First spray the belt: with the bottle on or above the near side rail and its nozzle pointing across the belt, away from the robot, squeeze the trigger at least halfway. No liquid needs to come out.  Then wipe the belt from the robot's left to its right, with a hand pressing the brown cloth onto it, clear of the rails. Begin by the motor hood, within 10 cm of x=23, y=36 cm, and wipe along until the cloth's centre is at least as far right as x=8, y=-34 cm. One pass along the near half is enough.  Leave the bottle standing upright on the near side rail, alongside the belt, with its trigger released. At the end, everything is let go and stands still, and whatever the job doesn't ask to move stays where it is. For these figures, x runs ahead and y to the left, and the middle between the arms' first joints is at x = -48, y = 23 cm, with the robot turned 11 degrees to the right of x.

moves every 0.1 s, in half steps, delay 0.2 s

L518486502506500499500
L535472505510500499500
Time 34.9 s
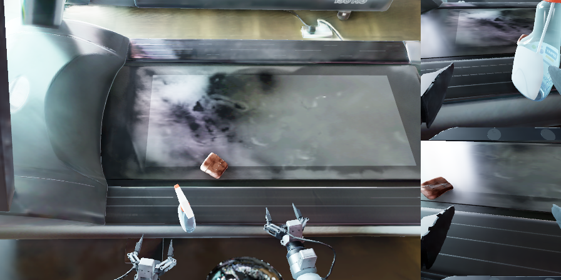C562 R560788345481528594598503519092e590762184 L458785316515523596599499484092e435734159

L545464506512500497493e485508508
L547458507514500497493e475510512
L553460507516502496490
L551460507516500496494
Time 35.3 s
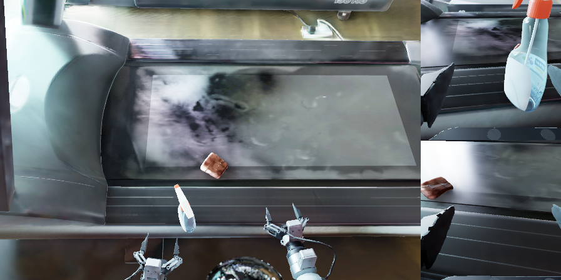C562 R560788345481528594598503519092e590762184 L464780317515516598599500485090e435735160

L545466508514500497493e493522513
L545466506512500497495e480522518
L530480503506502499500
L512494501
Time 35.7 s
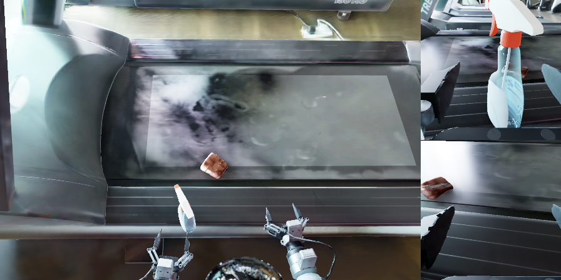C562 R560788345481528594598503519092e590762184 L473772318515506599599499485080e435739162

hold
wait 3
L506500522502500500495
L512502543502502500495
L513504555500502500489e487566550
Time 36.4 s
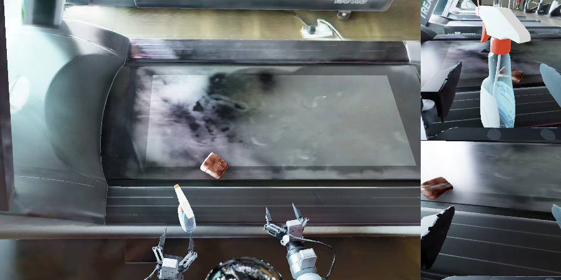C562 R560788345481528594598503519092e590762184 L476770319516504599599499484078e433741164

L514506557500502500491e481566556
L514504557500502500486
L511506553500500500490
L507502533500500500493
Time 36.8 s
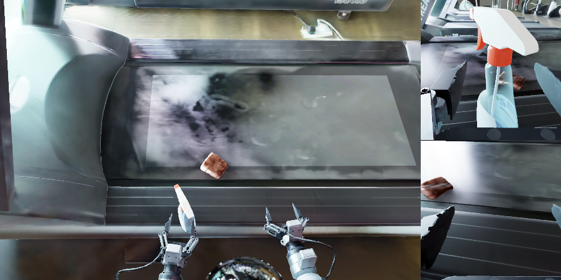C562 R560788345481528594598503519092e590762184 L478771330517504599599500483067e432753172

L507504527500500500490e481526536
L505506530500500498492e476528541
L507504529500502500494
L504506518
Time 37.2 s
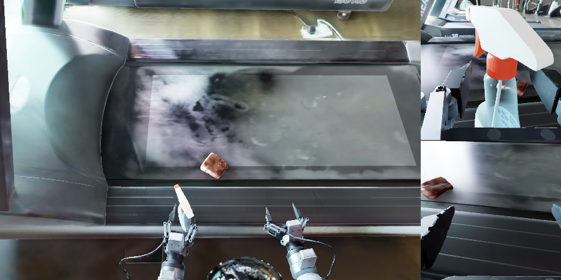C562 R560788345481528594598503519092e590762184 L480771337516503599599499484055e432761179

L503504506500500500460
L502504500500500500460
L502502500500500500468e492500503
L500502500498500500480
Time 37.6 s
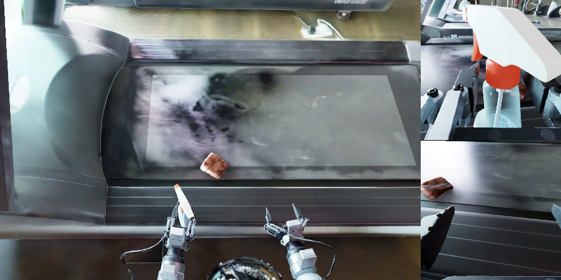C562 R560788345481528594598503519092e590762184 L480771340517503599599500483036e431764183

L500502500498500500480
L500502500500500500480
L500482500
L500462500
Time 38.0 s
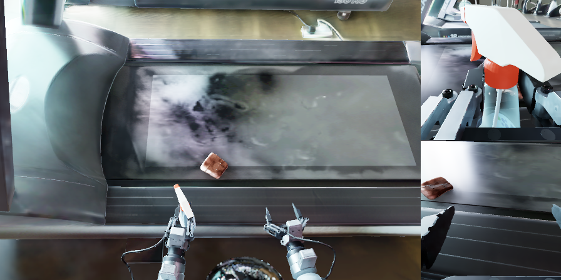C562 R560788345481528594598503519092e590762184 L480771340517504599599500483030e430764184

L500464500
L500476500
L498492500
L500494500
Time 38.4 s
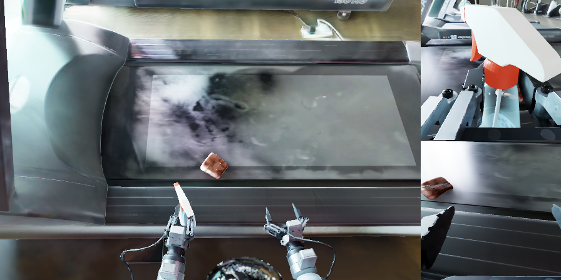C562 R560788345481528594598503519092e590762184 L481768340517504598599500483030e430764184

L500492500
L498492500
L500494500
hold
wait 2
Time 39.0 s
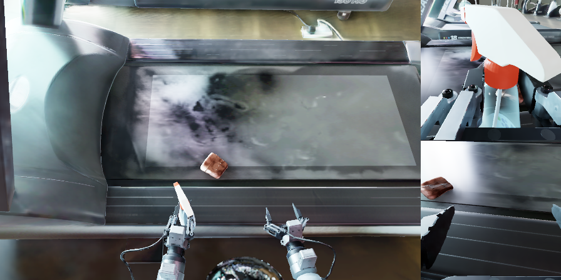C562 R560788345481528594598503519092e590762184 L480767340517504599599500483030e429763184

R478494504502490500500 L475498508500508500490
R454488506502482500500 L449500517500516500490
R439484510504476500500 L430498523502518502490
R431484511504474502500 L430502523500518502490
R431484513504472502500 L426506523500518504490
R431484513504472500500 L426504523500518504490
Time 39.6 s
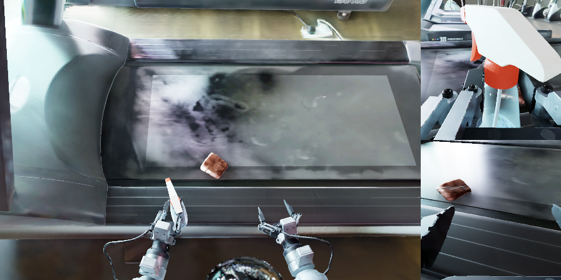C562 R551786346469526591595503532092e595763188 L472766343528503596596498472030e418759187

R433484513504472500500 L424508523498516502490
R431484511504472500500 L424508523498516502490
R433484513504472500500 L422508524500518502490
R431484511504472502500 L420506526500518502490
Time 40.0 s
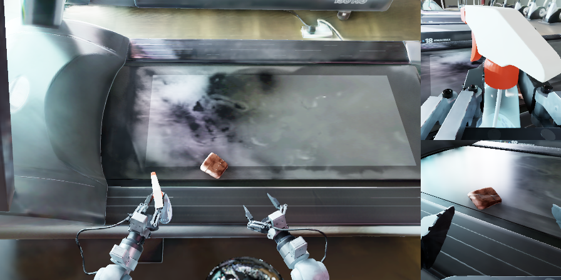C562 R536782348451524584587502550092e601767198 L459766347542503591591498458030e404752192

R433484513504474500500 L418508528500516502490
R433486511502474500500 L420506528500516502490
R433482513504472500500 L424510525500514502490
R433484513504472500500 L426512525500514502490
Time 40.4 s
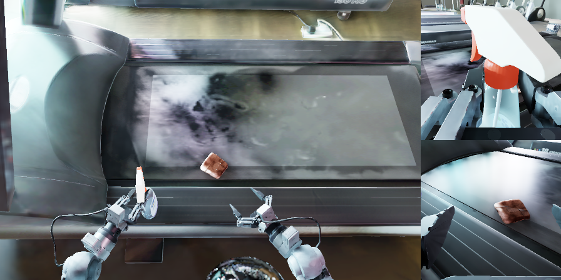C562 R522779350436521573575501566092e605770210 L445767351555503584584499445030e395747199

R433484513504472500500 L451524517498508502490
R433486513504472502500 L471532511
R435486512504474502500 L494526501
R433486513504474500500 L494514503
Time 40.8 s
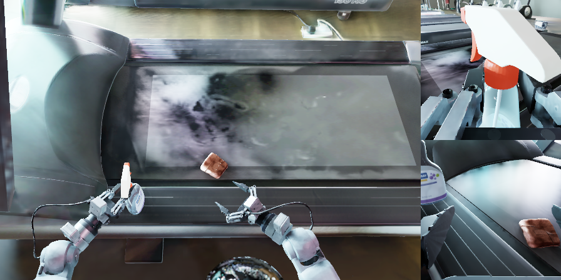C562 R508775352422519559560499580092e606774225 L435769355561504579579500439030e390746206

R431482513504472500500 L496506502500498500514
R431484515504474500500 L494506501500498500512
R433486513502474502500 L494506499500500500524
R431488509502474502500 L493506495498500500517
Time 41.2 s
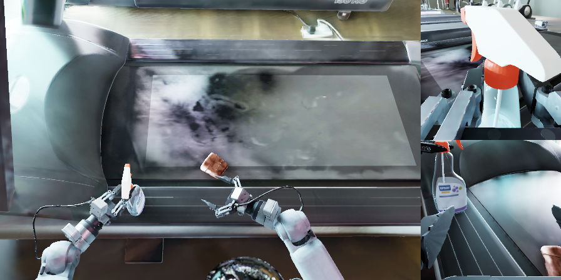C562 R494772354412518544544497590092e604776242 L435771355561503579579500439034e390746206

R431488513502476500500 L478510478498498500511
R429490509502476500500 L466510461
R429492509504478502500 L461510452
R430494507504480502500 L457510452
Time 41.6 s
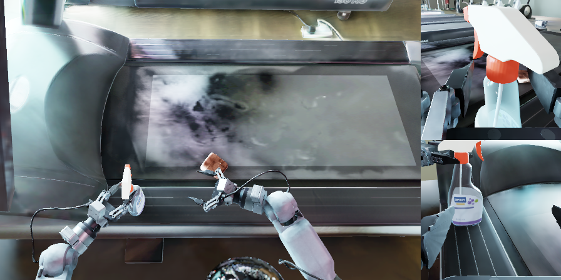C562 R480769355405516527527495596092e599776258 L433771352561503579579500439054e390745204

R430498505502480500500 L457512450
R430496503500480500500 L455512450
R456500504500490500500 L471510471
R462502502500492500500 L474510476
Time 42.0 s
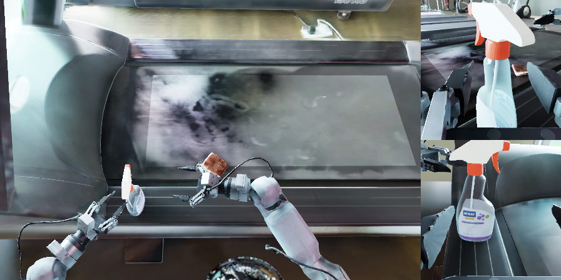C562 R466768356402515513512493599092e591775271 L426772342562503579579500438054e392742197

R460502502500490500500e486484540 L473506470
R454498498502488500500e486480546 L469510469496498500500
R474502503502494500500 L478508482
R478502500500496500500 L483506486
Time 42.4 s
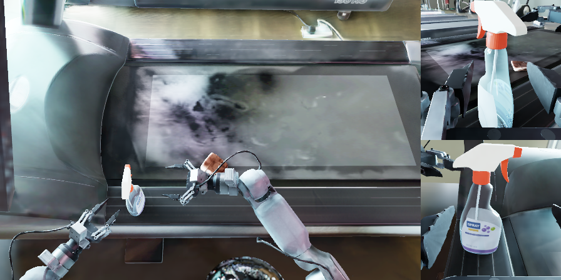C562 R458767356401515506505493600092e586774278 L421773336561504579579500438054e393740193

R478500500500494500500 L484506483
R478498498500494500500e497486526 L482508484
R482500500e502484524 L485506487
R486504501500496500500 L485506487
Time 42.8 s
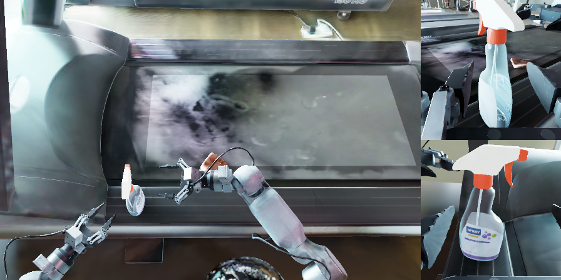C562 R453767356401514502501493600092e583772283 L419773333561504579579500439054e394738190

R486502501 L485506487
R484500502500496500500 L485508487
R484500498e500486520 L487506489
R492500499e506488516 L489506493
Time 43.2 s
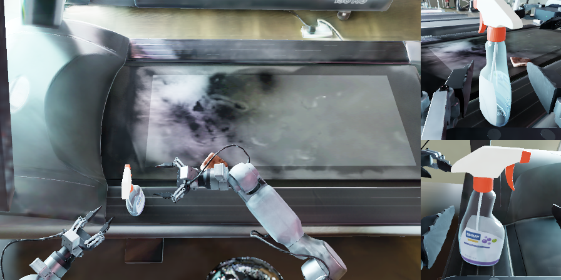C562 R450767356401514500499493600092e583769286 L417773331561504579579500439054e395738189

R500504500 L492504497
R502502502 L494504499
L496506498
L496506498
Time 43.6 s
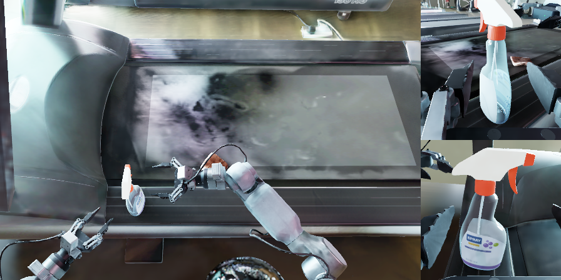C562 R448767356401514498497493600092e583768288 L416773330561504579579500439054e395738188

L496506498
L496504498
hold
hold
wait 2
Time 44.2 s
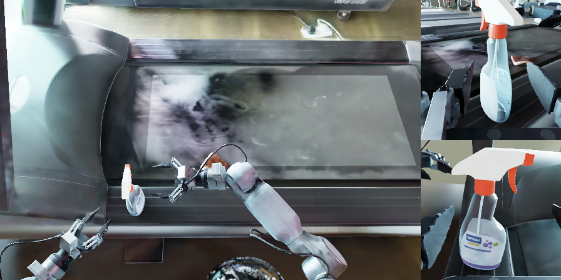C562 R449767356401514499497493600092e583768288 L416774330561505579579500439054e395738188

R480506498
R459512496
R441512490
R437512490e468492519
R441510492e472488525
R449508493
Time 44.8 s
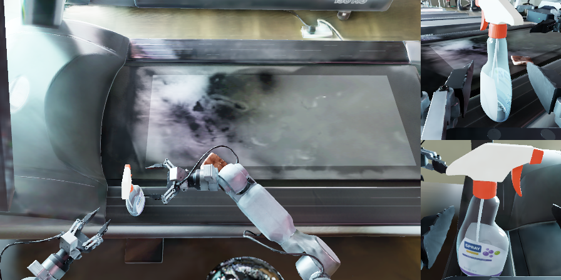C562 R441769356401514499498493600092e578768290 L416774330561505579579500439054e395738188

R461504496
R468500497500500500495
R474500501500500500495e494484521
R476500498e498480524
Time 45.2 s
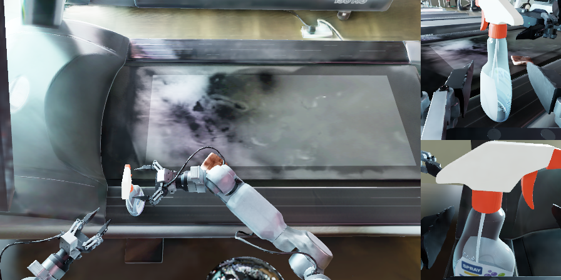C562 R432771355401514499498493600092e573767293 L416774330561505579579500439054e395738188

R482504500
R486504499
R485498495
R491496495502500500488e505486514
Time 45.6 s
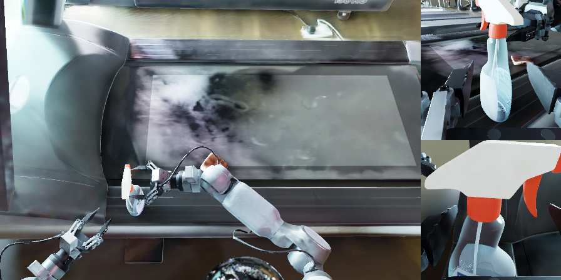C562 R428771355401515499498493600088e572764296 L416774330561505579579500439054e395738188

R495498492502500500488e514484517
R499500492502498500478
R499500490500498500484
R499500492500498500478
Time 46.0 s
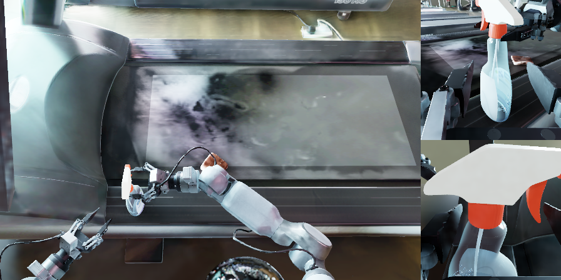C562 R427771355401514499498492600076e573762298 L416774330561505579579500439054e395738188

R499500490500500500485
R499500492500500500484e511490509
R500500496500500500488e509488509
R500500498502498500491
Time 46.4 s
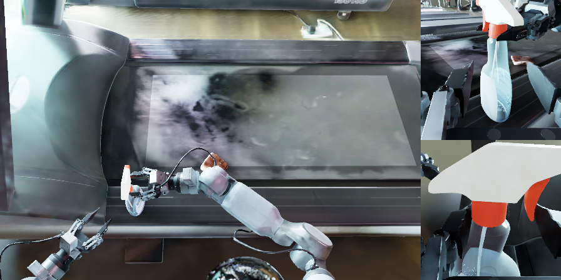C562 R427771353401514499498493600056e574762298 L416774330561505579579500439054e395738188

R500498500500500500494
R500500500500500500494
R498498500500500500494
R498498500500500500504
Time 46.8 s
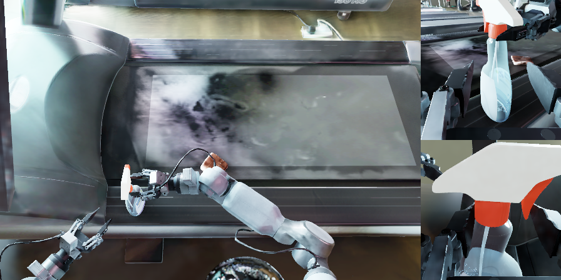C562 R427771353401515499498493600052e575761299 L416774330561505579579500439054e395738188

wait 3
R498500502500500500514
R500500504500500500509
R501500506500500500522
R500500504500500500515
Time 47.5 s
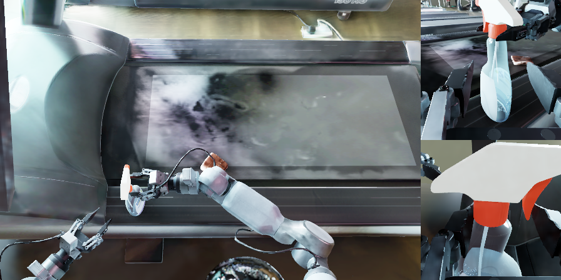C562 R426771353401515499498493600058e575761299 L416774330561505579579500439054e395738188

R498500502500498500526e506484516
R498500502500498500519e506480518
R531506505502500498510
R559508502
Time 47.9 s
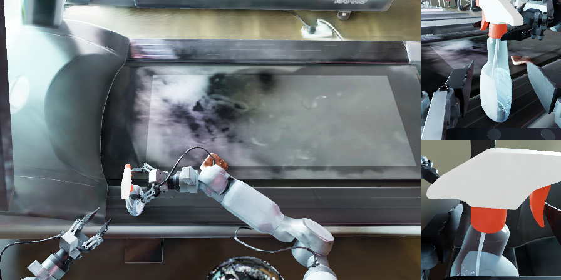C562 R426770354401514498497493600083e575759300 L416774330561505579579500439054e395738188

R572506501
R570500497
R570506499498502498494
R571510503496506496494
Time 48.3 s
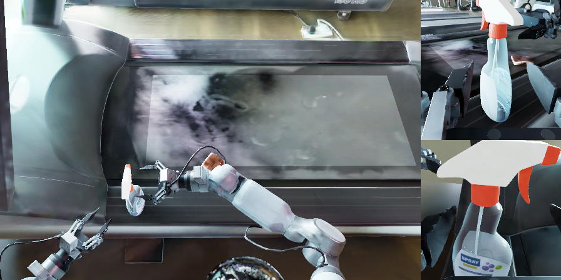C562 R437771355401515499498492600089e584758300 L416774330561505579579500439054e395738188

R569518507495508492493
R566522514495510490500
R562526518495512488500
R560528518493514487500
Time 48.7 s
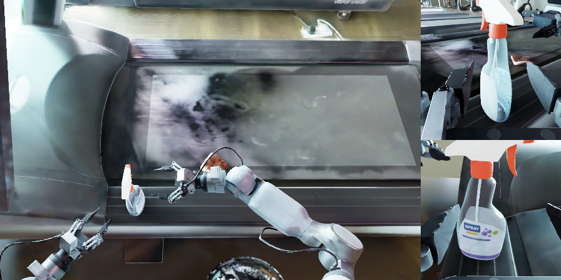C562 R450774357402519503502494600083e594757296 L416774330561505579579500439054e395738188

R558530520493516487500
R558530522492516485500
R558534520492516485495
R558530522495516486495
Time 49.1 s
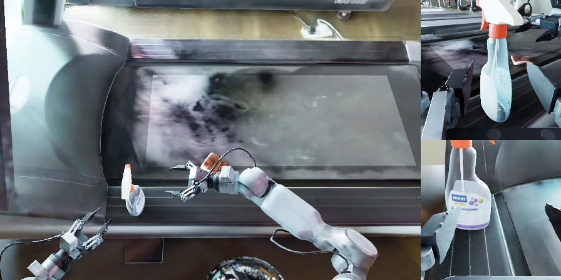C562 R462780362405529513513498599082e603755292 L416774330561505579579500439054e395738188

R558534520492516485495
R558532520492516485500
R558530522492516485500e520500480
R558532522492518485500e518500482
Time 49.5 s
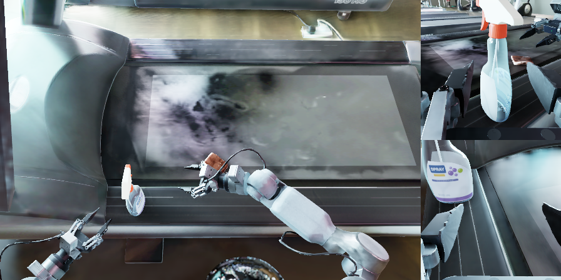C562 R474786367411540522525501597077e609754289 L416774330561505579579500439054e395738188

R558532522493518487500
R558532520493516487500
R558534522492516485495
R556532523492516485495
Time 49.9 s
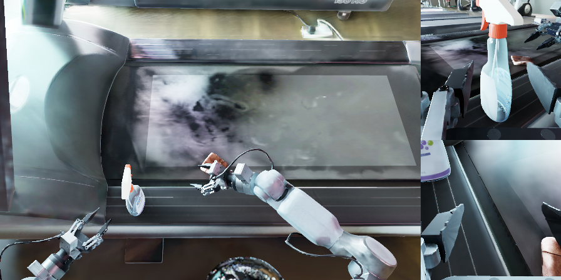C562 R486793373419551531537503593076e612753286 L416774330561505579579500439054e395738188

R533518511495510492500
R529516511495508492500e515478507
R533520511495508490500e517474510
R540520514497510490500
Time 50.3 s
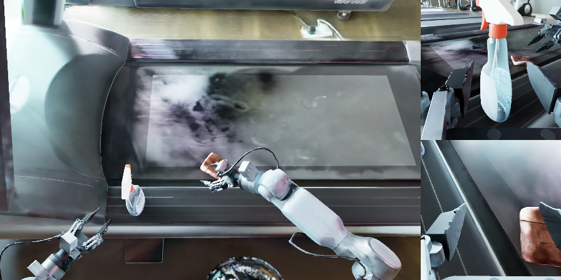C562 R495798377427558536546503589072e615752285 L416774330561505579579500439054e395738188

R525516508497506494500
R518514502495504494500
R518514504497504494500e511476511
R517510506498504496500e513472513
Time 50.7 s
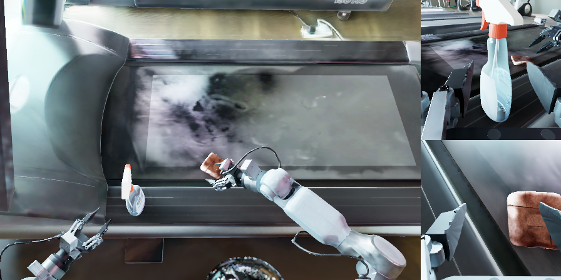C562 R500801379432563538551502586072e617749286 L416774330561505579579500439054e395738188

R519512506497504494500
R517510504498504496500
R514510503498504496500
R517510504e511474511
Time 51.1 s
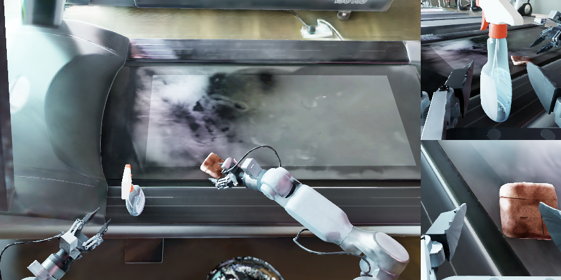C562 R503802380435565539553502584072e618745288 L416774330561505579579500439054e395738188

R512508503e513468515
R512506503
R506506497
R502504498
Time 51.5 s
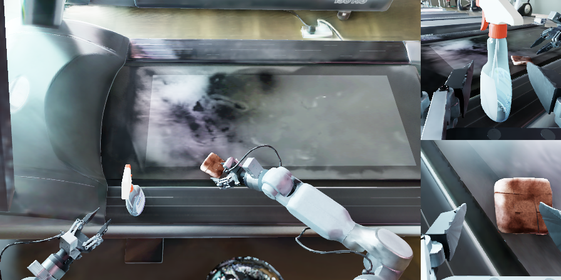C562 R505804381437566540555502584072e619742290 L416774330561505579579500439054e395738188

hold
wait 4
R494510503500502500487
R488518505500500500487
R475530506500498500473
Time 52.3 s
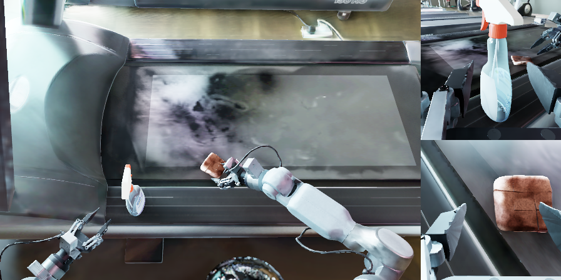C562 R506804381437567540555502583070e619742290 L416774330561505579579500439054e395738188

R471536509500498498480e474498527
R473540509498498500477e475496529
R479536512500498500486
R489524509500500498492
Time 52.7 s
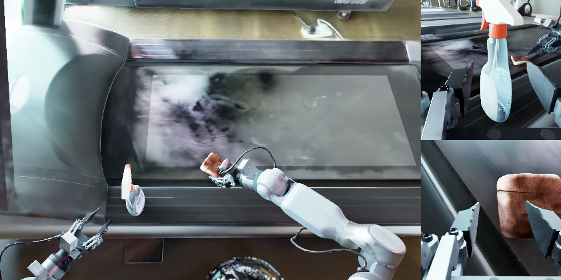C562 R501810383437567539555502584044e616743292 L416774330561505579579500439054e395738188

R490520503
R490522505
R492524503
R496514500500500500466e495492511
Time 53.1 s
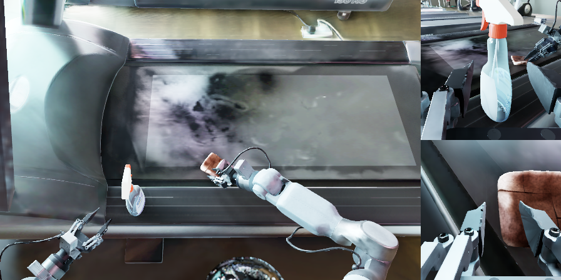C562 R499815384437567539554502584033e613743295 L416774330561505579579500439054e395738188

R500512496500500500467e499490508
R499510490498498498476
R505516491498500496491
R504510498498500498491
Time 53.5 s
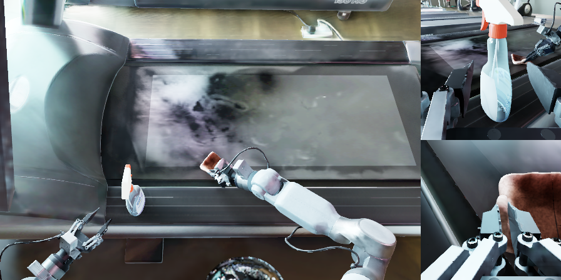C562 R498816385436566540554502584009e612743296 L416774330561505579579500439054e395738188

R504510498500500498491
R504500498
R504490498
R504482498
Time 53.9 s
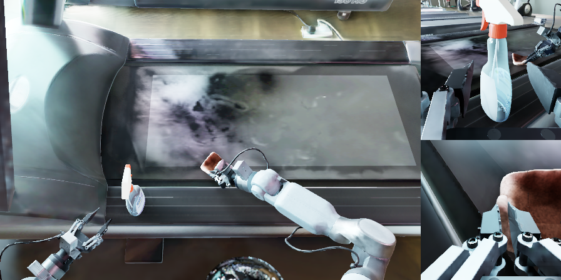C562 R498817385436566540554502584009e612743296 L416774330561505579579500439054e395738188

R500474502
R496476504
R493478507e503486508
R494486505e501488508
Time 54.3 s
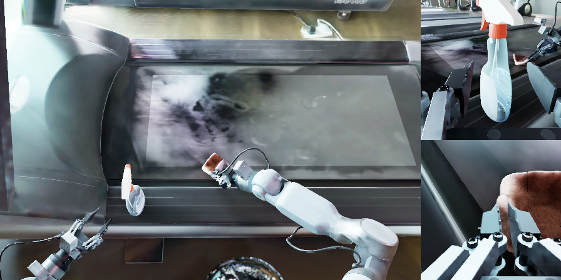C562 R499816384438568539554502584009e613742296 L416774330561505579579500439054e395738188

R494488505
R494488505
R494488505
R494490503
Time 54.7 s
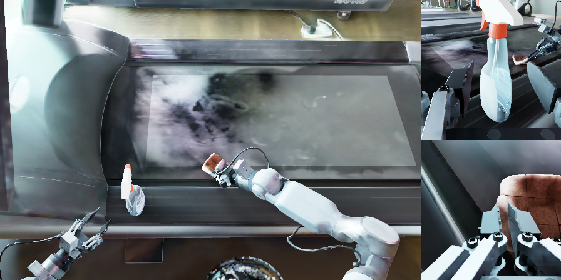C562 R499815384438568539555502584009e613740297 L416774330561505579579500439054e395738188

R496492502
R498496502
hold
hold
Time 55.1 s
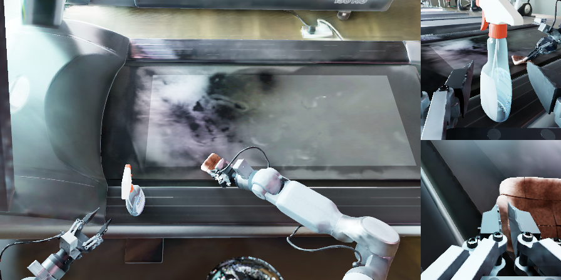C562 R498814384437567539554502584009e613740297 L416774330561505579579500439054e395738188

hold
R476500506500502500491
R451500511500506500491
R429498513500506502491
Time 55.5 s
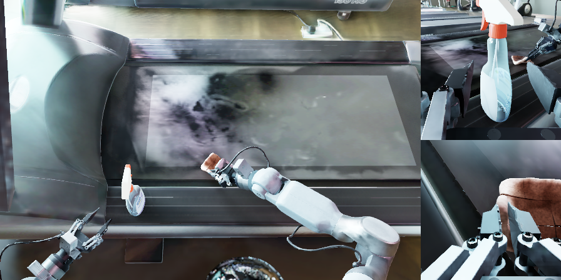C562 R498813385437567540555502584009e612740298 L416774330561505579579500439054e395738188

R429500513500506502491
R435502514500506502491
R433502515500506502491e446506527
R433502515500508502491e445502530
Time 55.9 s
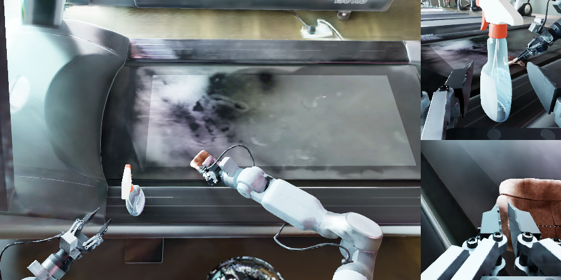C562 R486813388439566543559502581009e603744302 L416774330561505579579500439054e395738188

R433500517502506500491
R433502515502506500491
R433502515502506502491
R433502515500506502491
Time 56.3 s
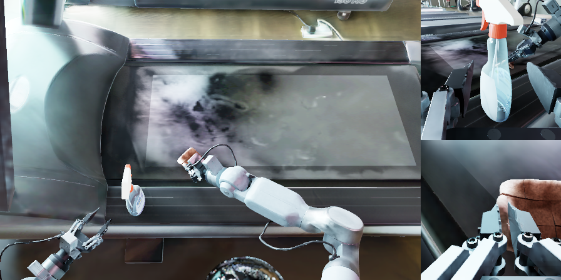C562 R472813391440565547563502578009e592745306 L416774330561505579579500439054e395738188

R433504517500508502491e434498521
R433502517500508502491e434494521
R441502514502506500491
R463502510
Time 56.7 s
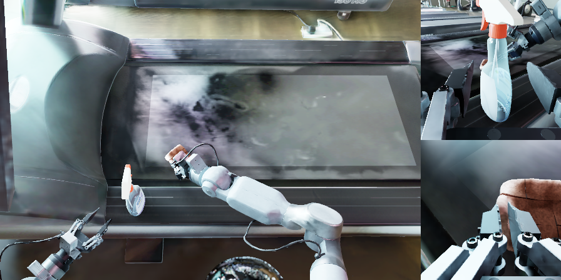C562 R459813394441564550566503575009e579747310 L416774330561505579579500439054e395738188

R471508509
R473512511500504500491
R471510507
R476510502e473488509
